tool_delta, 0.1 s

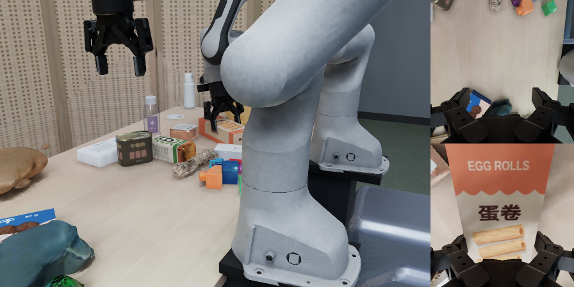R 39 377 1235, 16 97 -19, 84 -4 54, 85. L -184 115 746, 4 100 -1, 89 -4 -46, 85. Camera 424, 0 33 94, 100 0 0

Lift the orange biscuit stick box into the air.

R504494506504498499501
